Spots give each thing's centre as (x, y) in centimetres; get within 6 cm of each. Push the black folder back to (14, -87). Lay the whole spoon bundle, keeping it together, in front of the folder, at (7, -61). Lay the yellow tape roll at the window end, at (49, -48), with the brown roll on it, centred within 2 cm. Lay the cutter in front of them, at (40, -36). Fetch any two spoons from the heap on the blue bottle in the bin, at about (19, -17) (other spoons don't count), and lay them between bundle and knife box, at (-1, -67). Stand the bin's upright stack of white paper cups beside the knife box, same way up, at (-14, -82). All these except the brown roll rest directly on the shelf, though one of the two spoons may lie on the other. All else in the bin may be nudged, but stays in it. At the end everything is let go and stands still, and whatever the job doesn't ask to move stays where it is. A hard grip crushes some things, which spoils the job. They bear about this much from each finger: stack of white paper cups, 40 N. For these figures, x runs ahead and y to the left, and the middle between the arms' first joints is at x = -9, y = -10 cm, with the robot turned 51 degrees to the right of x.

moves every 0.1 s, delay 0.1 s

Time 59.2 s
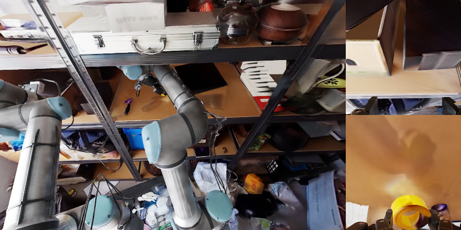C548 R484646432567573511481502598051 L362630374501588548600498500088

R449514523496470510490
R444513525497466510490
R440510525498463509490
R436508525499460508490
R434504524501458507490
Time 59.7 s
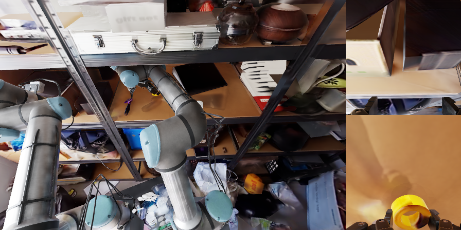C548 R469650438553580527451503587051 L362630374501588548600498500088

R432500523502456505490
R432496521504456503490
R432493518506456501490
R434489515507457500490
R436486512509458498490
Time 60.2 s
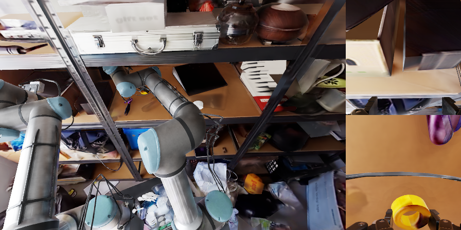C548 R448651444531582548417498556051 L362630374501588548600498500088

R440484508510460497490
R445482506511463496490
R450482503511466495490
R457482501510470495490
R464483499510475495490
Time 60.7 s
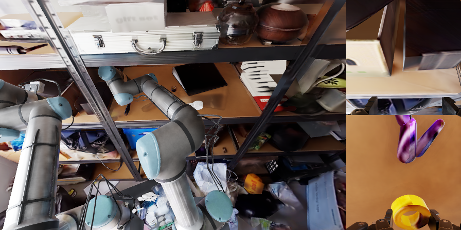C548 R430647446510576565402497518051 L362630374501588548600498500088

R471485498508480496490
R479489498506486497490
R487492499504491498490
R493495499502495499490
R497497499
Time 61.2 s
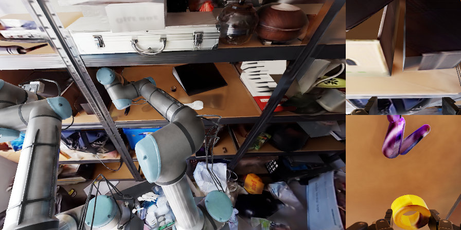C548 R422643446499570571400500499051 L362630374501588548600498500088

R498497499
R499498499
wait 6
R501505501
R500509502498500500490
R500514503
R500518504497500500490
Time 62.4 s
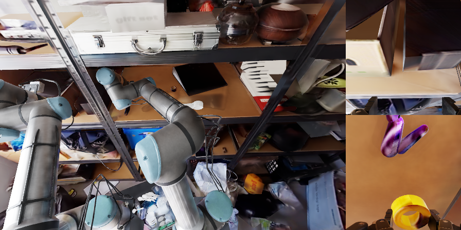C548 R421643445498570571400500497051 L362630374501588548600498500088

R501522505496500500490
R501523505495500500490
R501523505495500500490
R501523505496500500490
R501521504497500500490
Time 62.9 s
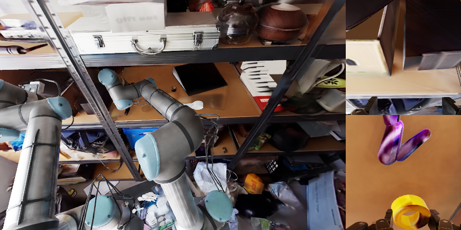C548 R421648446498573569400500497051 L362630374501588548600498500088

R501520503
R501519502
R501518502
R501514502499501500520
R501511501499501500520
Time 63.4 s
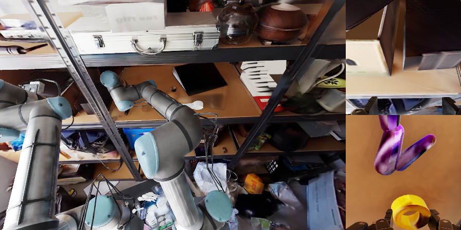C548 R421653447498574567400500497051 L362630374501588548600498500088

R501508501499500500520
R501506501499500499520
R501505501499500499520
R501504501500500499505
R501503501
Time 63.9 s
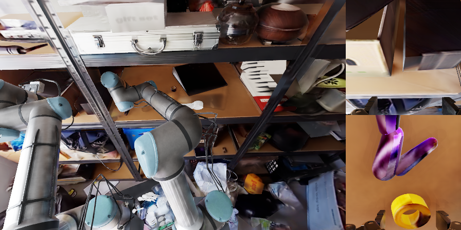C548 R421655447498574567400500497071 L362630374501588548600498500088

hold
hold
hold
hold
hold
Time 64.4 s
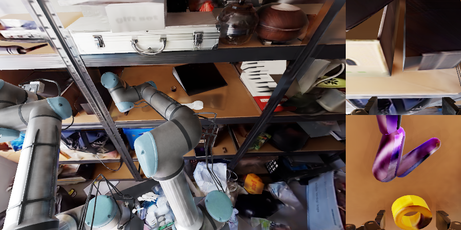C548 R421655447498574567400500497070 L362630374501588548600498500088

hold
R499495500
R499491500
R499487499
R499483499
R500481498502500501506
R500479497503500501506
R500479496503500501510
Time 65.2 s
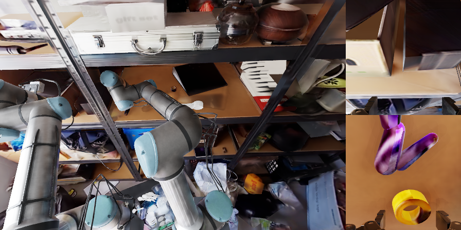C548 R421652447498574567400500497070 L362630374501588548600498500088

R499479496504500500510
R499480496504500500510
R499480496504500500508
R499479496504500500509
R499479496504500500507
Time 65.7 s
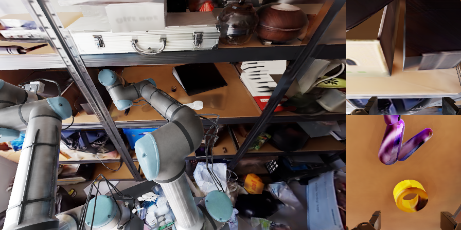C548 R421647447498572570400500497081 L362630374501588548600498500088

R500484496503500500505
R500488497
R500491498
R499494499
R499496499
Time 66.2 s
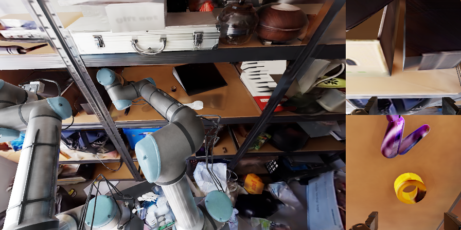C548 R421644446498570572400500498088 L362630374501588548600498500088

R499497499
R500497500
R500498500
hold
hold
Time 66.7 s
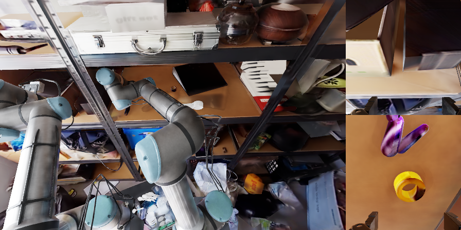C548 R421643446498569572400500497088 L362630374501588548600498500088

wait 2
R511501503
R541500511499500500500
R584498519
R629497522498500500500
R614498517
R637498511
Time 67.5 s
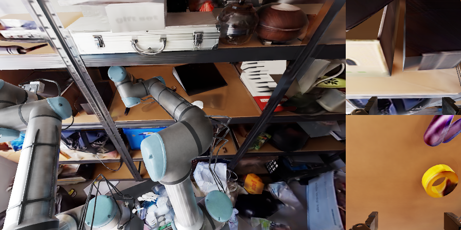C548 R442642451498570571400500497088 L362630374501588548600498500088

R602499505
R620500498
R627501490501500500500
R602501489
R598502484
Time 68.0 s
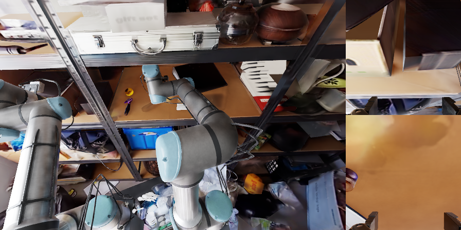C548 R474641453498571571400500497088 L362630374501588548600498500088

R575502485
R553502488
R533502492
R518502495
R509501498
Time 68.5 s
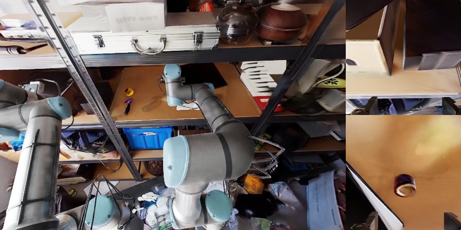C548 R495641450498570571400500497088 L362630374501588548600498500088

R504501499
R502501500
hold
hold
hold
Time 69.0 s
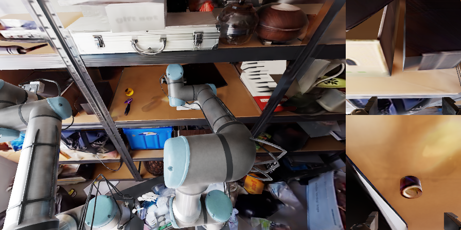C548 R497642450498570571400500497088 L362630374501588548600498500088

hold
R499505501500500500493
R499510501499500500493
R499514502498500500486
R499518502497500500486
R499519502496500500482
R499520502496500500485
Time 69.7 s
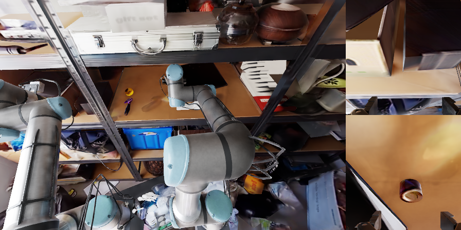C548 R497644450498571571400500497079 L362630374501588548600498500088

R499521502496500500483
R499521502496500500487
R499520502497500500489
R499519501497500500493
R500517501498500500495
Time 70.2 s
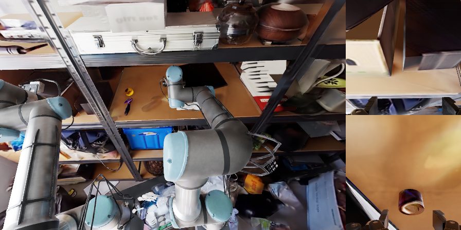C548 R497650451498573568400500497061 L362630374501588548600498500088

R500515500
R500511500499500500460
R500508500499500500460
R500505500500500500460
R500503500500500500460
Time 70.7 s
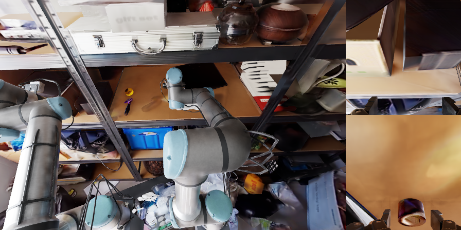C548 R497654451498574567400500497053 L362630374501588548600498500088

R500502500500500500460
R500502500500500500464
R500502500500500500464
R500502500499500500464
hold
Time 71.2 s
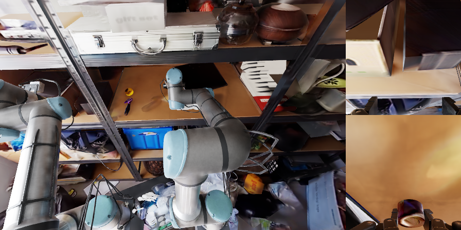C548 R497654451498574567400500497037 L362630374501588548600498500088

hold
hold
hold
R500497499
R500493499
R500489499500500500490
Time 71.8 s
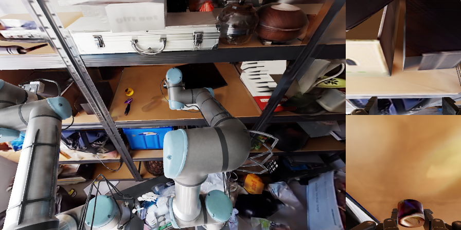C548 R497654451498574567400500497036 L362630374501588548600498500088

R500485499
R500481498503500500490
R500479498504500500490
R500478497504500500490
R500478497504500500490
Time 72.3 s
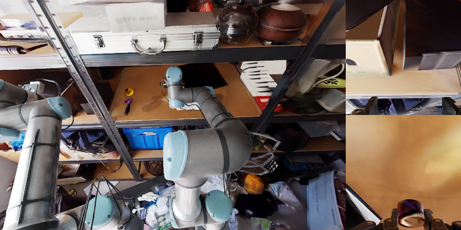C548 R497651451498574567400500497036 L362630374501588548600498500088

R499479497504500500490
R499479497504500500490
R499478497504500500490
R500478497505500500490
R500482497504500500490
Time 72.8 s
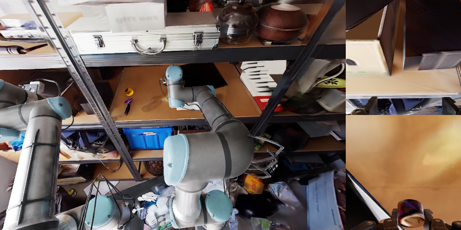C548 R497646450498572570400500497036 L362630374501588548600498500088

R500486498
R500491498
R500494499
R500496499
R500497500
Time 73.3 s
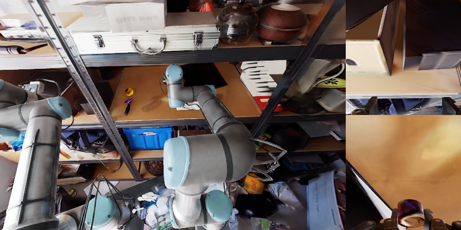C548 R497642449498570572400500497036 L362630374501588548600498500088

R500498500
hold
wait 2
R491499503
R466497509499500501490
R430494516498500501490
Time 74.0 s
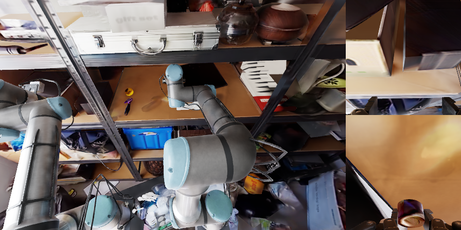C548 R496641450498569572400500497036 L362630374501588548600498500088

R388493519
R401494515
R373493510
R353494500
R379495497
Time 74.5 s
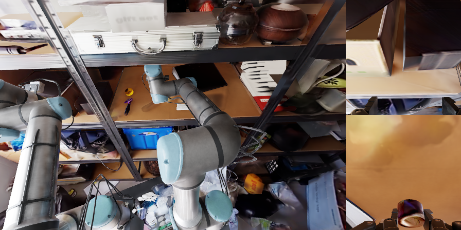C548 R469639453498570571400499497036 L362630374501588548600498500088

R367496488
R374497481501500499490
R392498479
R422500483
R451501488
